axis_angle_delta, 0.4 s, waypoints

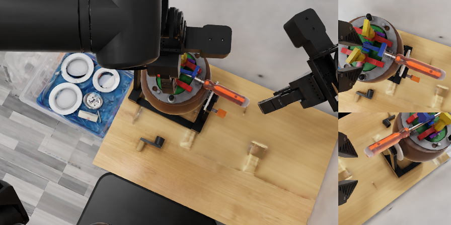R 467 -142 237, -7 24 -97, 82 -55 -19, 43. L 427 88 253, 13 -4 -99, -94 -33 -11, 40. Camera 211 -4 884, 21 9 -97, 42 -91 0

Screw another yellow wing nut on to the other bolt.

right position: 0.0 0.0 0.0; gripper: 4.4
left position: 0.1 0.0 0.1; rotation: -0.14 0.04 0.99 24.1; gripper: 4.1
